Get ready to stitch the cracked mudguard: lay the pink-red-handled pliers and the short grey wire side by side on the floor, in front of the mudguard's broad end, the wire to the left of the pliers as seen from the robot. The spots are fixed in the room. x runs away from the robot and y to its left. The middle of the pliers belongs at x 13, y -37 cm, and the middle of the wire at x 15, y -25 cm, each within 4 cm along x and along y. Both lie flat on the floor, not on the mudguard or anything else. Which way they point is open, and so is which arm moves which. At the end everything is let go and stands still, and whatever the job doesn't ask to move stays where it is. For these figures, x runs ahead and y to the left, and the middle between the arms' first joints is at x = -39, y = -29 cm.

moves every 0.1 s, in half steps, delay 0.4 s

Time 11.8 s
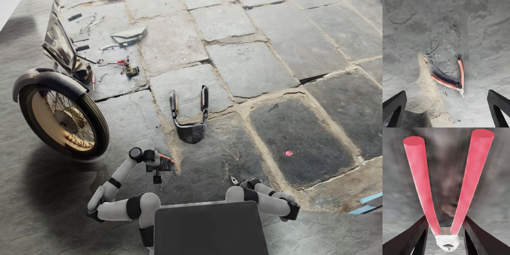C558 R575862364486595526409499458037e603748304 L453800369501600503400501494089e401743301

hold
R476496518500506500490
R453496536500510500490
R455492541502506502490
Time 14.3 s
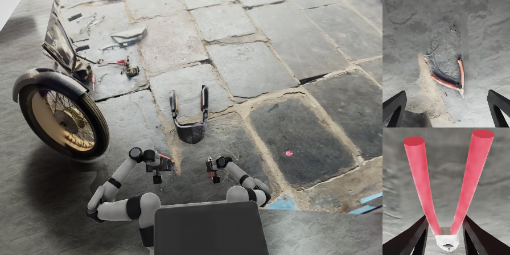C558 R533855396496596529401499487037e579766323 L453800369501600503400501494089e401743301

R453492542502512500490
R446492544502512500490
R442498544504508502490
R456508543504506500490
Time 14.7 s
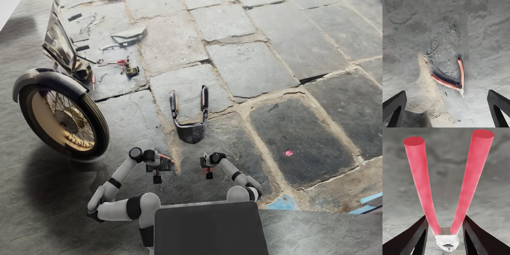C558 R524855403498596529400499494037e569768327 L453800369501600503400501494089e401743301

R474506530
R482510519
R488514519
R491516517
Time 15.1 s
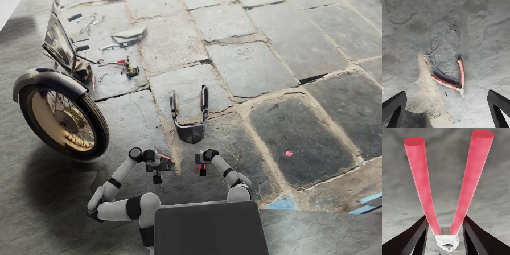C558 R516857409501596528400501502037e559769332 L453800369501600503400501494089e401743301

R489510513
R491504515
R493502515e480476519
R495502516e480472519
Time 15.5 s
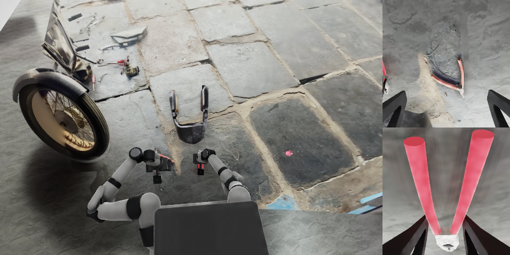C558 R514861411501596528400501502037e551767336 L453800369501600503400501494089e401743301

R495498514
R491498513
R495502514
R495500512504500502533e477480514
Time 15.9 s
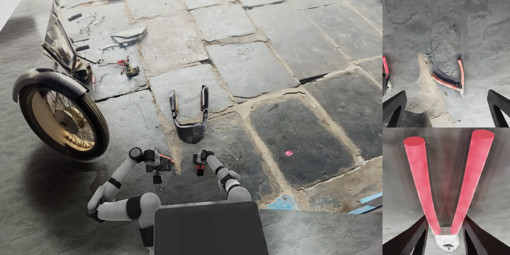C558 R513865411502596528400501503037e546765338 L453800369501600503400501494089e401743301

R495498508504500502533e485482511
R498496506502500500527
R498496504502500500507
R498498504
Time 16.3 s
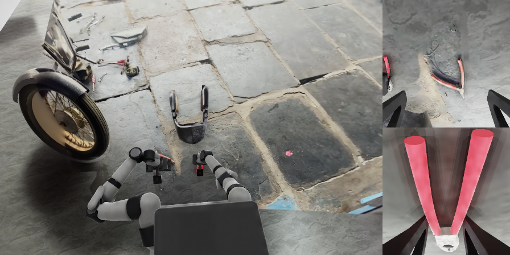C558 R513866412501596528400500503040e543764339 L453800369501600503400501494089e401743301

R500498506
R502498504
hold
hold
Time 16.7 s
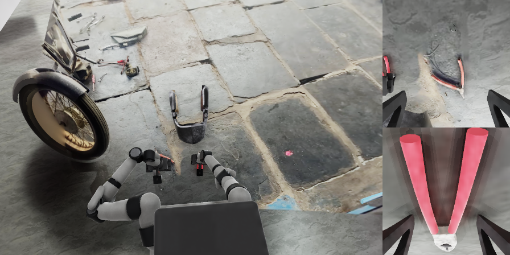C558 R512866413500596529400500502069e541761341 L453800369501600503400501494089e401743301

hold
hold
R500476500 L498528498500492500495
R500456496 L496554496500486500495
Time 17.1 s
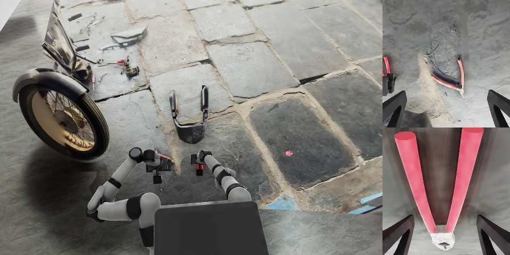C558 R512866413500596530400500502069e541761341 L453800369501600503400501494089e401743301

R516434499 L499570488498482498492e501516486
R530426500 L503566488498482498494e501508490
R531450494 L496544494498488500500
R539462485 L494536502500488500494
R546460474 L496548498500486500494
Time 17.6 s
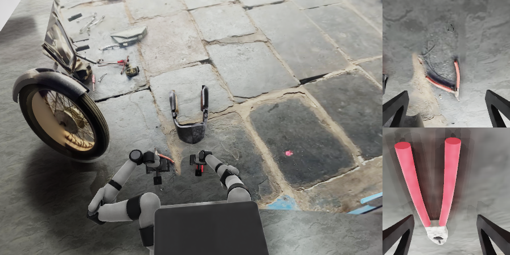C558 R510860411499596529400498501069e548759340 L452806369500600503401501487083e401746300

R548460474 L498552494498486498500
R558460478 L500550494498488498495e504514494
R555458470 L498550498500486500495e504514494
R553460470 L498548496500486500500
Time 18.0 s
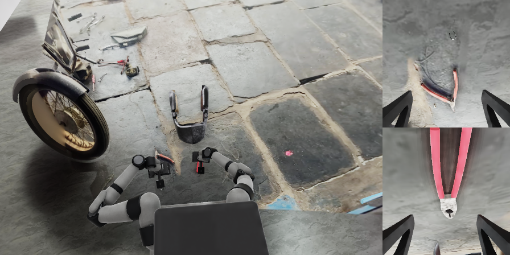C558 R514849409499596530400498502069e563754339 L452815367500600503402500479075e402748298

R556460472 L502548498500486498494
R555458470 L500552496500486498494
R550460472 L500550494500486498500
R550462474 L500558494500484498495
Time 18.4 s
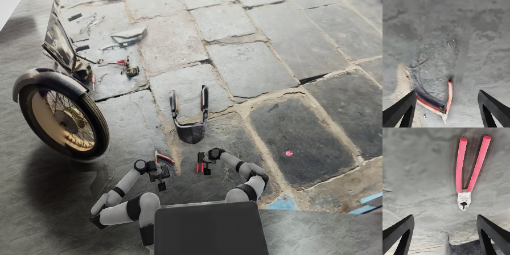C558 R524840404499595530400499502069e576747335 L451826366500600501405500470068e403752296

R548462472 L498568496500480498495
R529478482 L499576492498480498491
R511494493 L501574492498480498494
R494502496 L502544496500488498500
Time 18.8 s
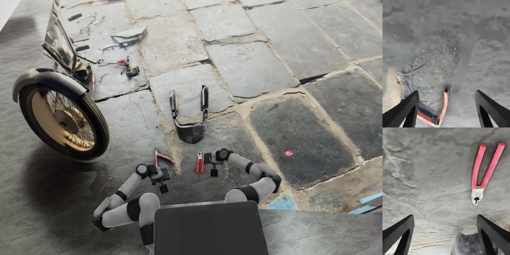C558 R534832398500595530400499502069e586739330 L450835365500600501408500461061e405757294

R494502496 L504536498500490498494
R492502495 L500540502502488500494
R492502495 L500544498502486500500
R494502496 L505532492500492498500
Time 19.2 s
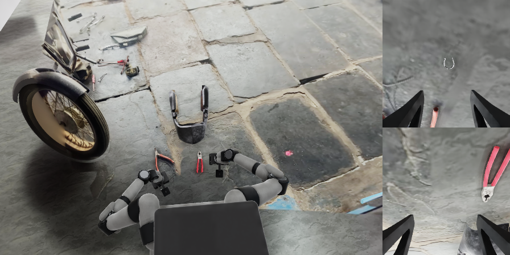C558 R540828396502595530400501503069e591734327 L449849363500600500414500449051e408764292

R496502498 L502524498500494498495
L500520504500494500495
L500522502500494500500
L504518500502494498500
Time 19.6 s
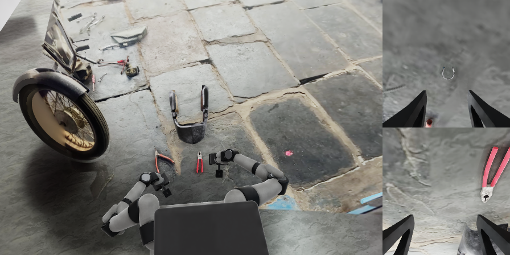C558 R540828396502595530400501503069e591734327 L449856363500600500418500443045e411768291

L502516500502494498500
L500516498
L500516500500496500500
L500516502500494500500
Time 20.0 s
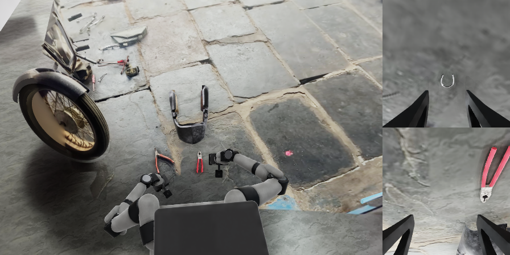C558 R539828396501595530400500503069e591734327 L449860363500600500419500441040e412770291

L502510502
L502504502
hold
L502502504
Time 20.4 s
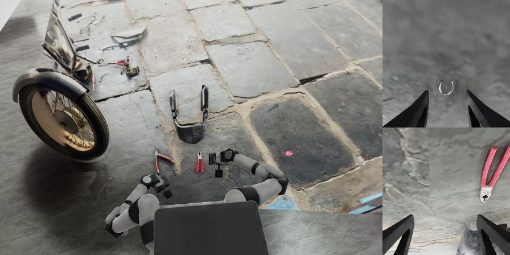C558 R539828396501595530400500503069e591734327 L449863362500600500421500439040e413771291

hold
hold
hold
hold
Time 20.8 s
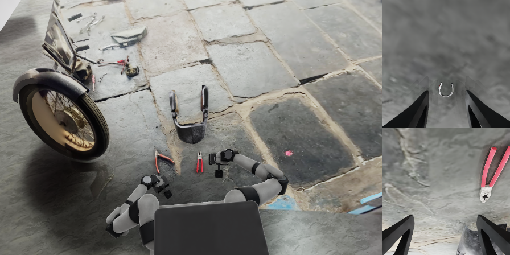C558 R539828396501595530400500503069e591734327 L449863362500600500422500438040e414772291

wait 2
L496508502
L492514505
L494514504
L502508504
L506506502
L504506502
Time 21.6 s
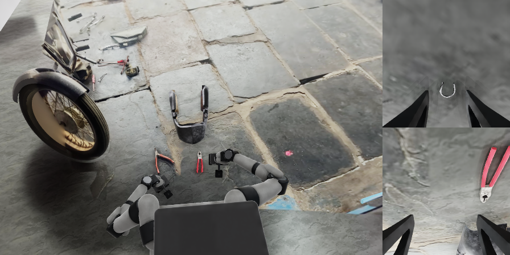C558 R539828396501595530400500503069e591734327 L448865363500600500423500437040e415773291

L504506504
L504508504
L502508504502500500470
L502506502502500500470
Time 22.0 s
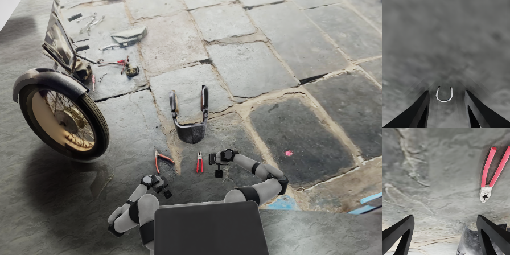C558 R539828396501595530400500503069e591734327 L447867363500600500422500437039e416773291

L500500500500500500483
L500500500500500500492
L500500500500500500492
L502500498500500500492
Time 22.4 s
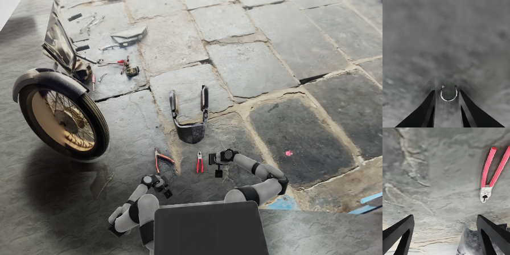C558 R539828396501595530400500503069e591734327 L448867364501600501422501437021e416774292

L502490498
L500480498498500500490
L498458496
L494440498
L494458502
L492486497
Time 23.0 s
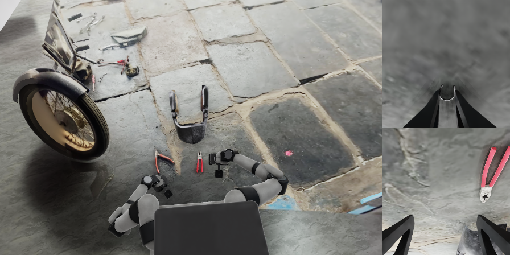C558 R539828396501595530400500503069e591734327 L449866364501600501422502437017e415773291

L494498496
L496498496
L496498498
L496498498
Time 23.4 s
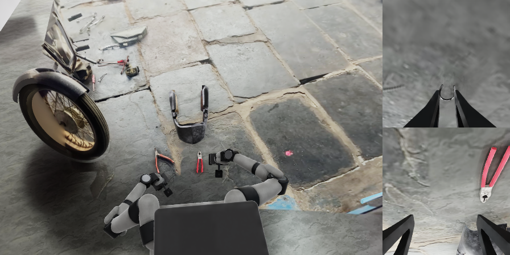C558 R539828396501595530400500503069e591734327 L449858364502600501422502437017e412770290

L498498498
hold
hold
hold
hold
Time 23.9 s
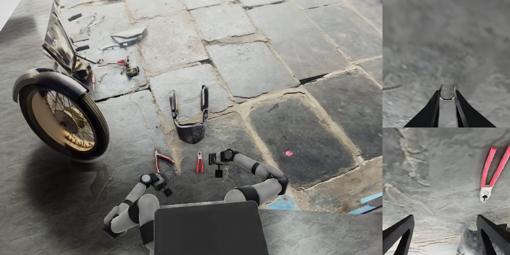C558 R539828396501595530400500503069e591734327 L449858364501600501422501437017e412770290

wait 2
L516498525504500504490
L534494549508500507490
L535492545508502503490
L537494545506502500490
L532498553506500506490
L549494562509502507490
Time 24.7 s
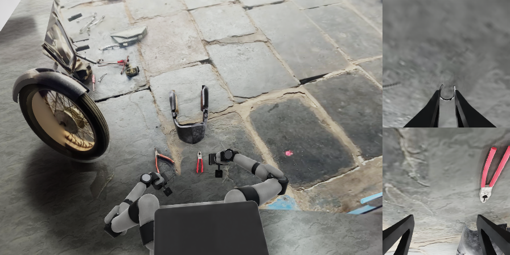C558 R539828396501595530400500503069e591734327 L449858366498600501423499437017e413771292

L543490544508502503490
L536490547508500503490
L530498551508500507490
L547494562510500505490
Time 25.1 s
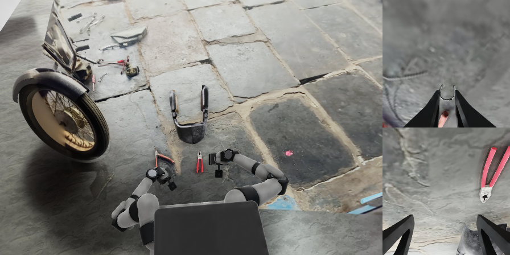C558 R539828396501595530400500503069e591734327 L455857376495600505422499437017e419774298

L541492543506500502490
L536490547508500503490
L534496553508500507490
L549494560509502507490
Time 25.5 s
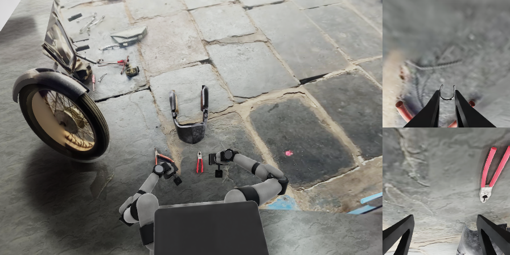C558 R539828396501595530400500503069e591734327 L462856385491599510422500437017e426776304

L545488546508502503490
L542488549508502501490
L538494557510500505490
L549494562512500505490
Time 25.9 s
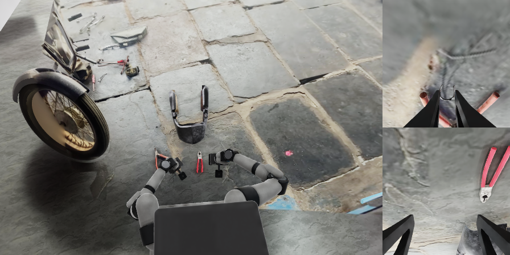C558 R539828396501595530400500503069e591734327 L468855394487598514423499437017e434777311

L554498558512502501490
L546508552510504501490
L528512528
L519514518
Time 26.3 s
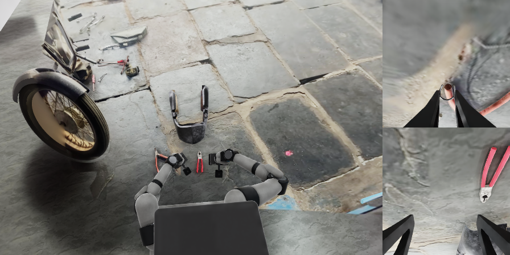C558 R539828396501595530400500503069e591734327 L474855404482597518423498436017e443775319

L513520517
L513522513
L517516509
L515508509
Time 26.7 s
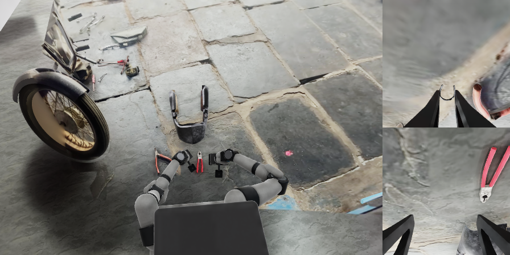C558 R539828396501595530400500503069e591734327 L481857411481596522422499438017e454772326

L511506509
L508510507
L508508505
L512506505
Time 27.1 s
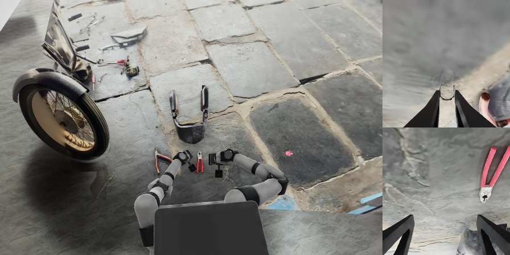C558 R539828396501595530400500503069e591734327 L481862412481596522422499437017e459769330

L513506507
L514504503502502498520
L518504499500504496520
L514504499500502496516
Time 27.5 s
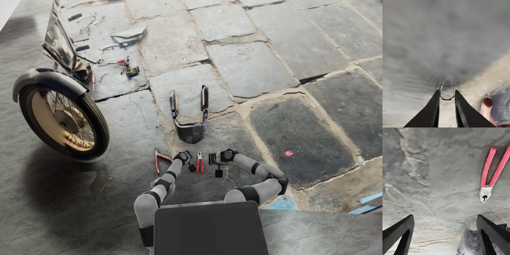C558 R539828396501595530400500503069e591734327 L481864413481595522422499437017e463767332

L510504499
L510504495
L513506493
L508504495
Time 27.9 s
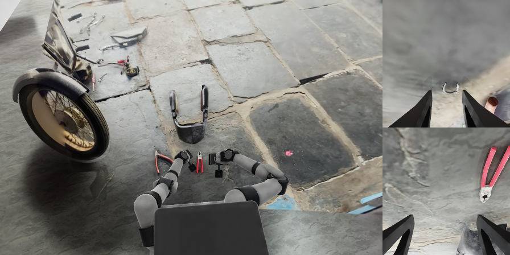C558 R539828396501595530400500503069e591734327 L481864415481595524423500436034e466765333

L502504498
hold
L506502496
L508504495
